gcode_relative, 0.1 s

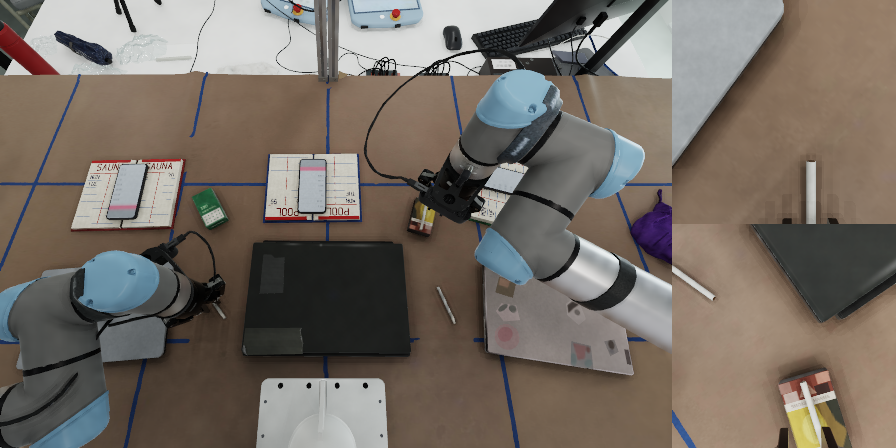R 478 -253 114, -4 -2 -100, 57 82 -4, 26. L 280 264 24, -1 0 -100, 65 -76 0, 26. Camera 226 -17 691, 35 -1 -94, -1 -100 1

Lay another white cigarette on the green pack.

T1 G91 G1 X0.0 Y0.0 Z0.0 A0.0 B0.0 C0.0 S26.0
T2 G91 G1 X0.2 Y0.0 Z-0.8 A0.0 B0.0 C0.0 S26.6
